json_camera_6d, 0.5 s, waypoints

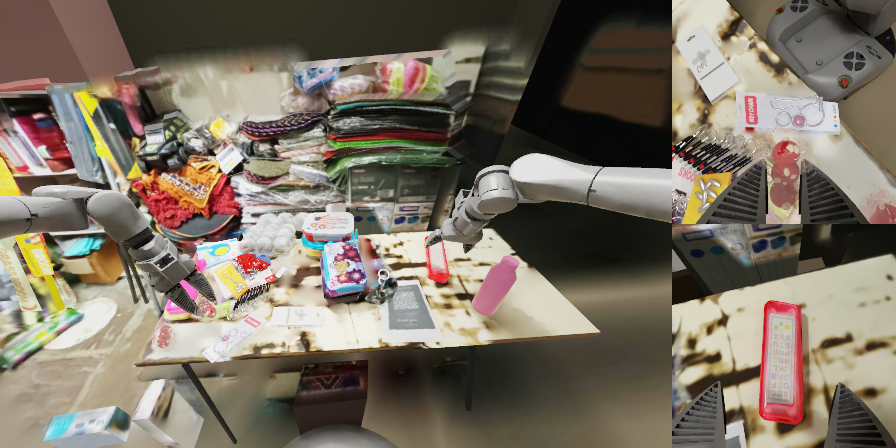R 363 76 812, 9 45 89, 98 13 -17, 111. L -360 230 684, 33 79 52, -57 60 -56, 34. Base. Camera 684, 1 -80 -60
{"right": {"position": [0.363, 0.076, 0.812], "rotation": [0.191, -0.884, 0.426, 0.977, 0.131, -0.165], "gripper": 0.111}, "left": {"position": [-0.360, 0.230, 0.684], "rotation": [0.751, 0.114, -0.651, -0.574, 0.601, -0.556], "gripper": 0.034}, "base": [0.000, 0.000, 0.000]}

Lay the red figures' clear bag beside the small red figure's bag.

{"right": {"position": [0.363, 0.076, 0.812], "rotation": [0.190, -0.885, 0.425, 0.978, 0.131, -0.166], "gripper": 0.112}, "left": {"position": [-0.399, 0.286, 0.690], "rotation": [0.650, 0.180, -0.738, -0.692, 0.542, -0.478], "gripper": 0.029}, "base": [0.000, 0.000, 0.000]}
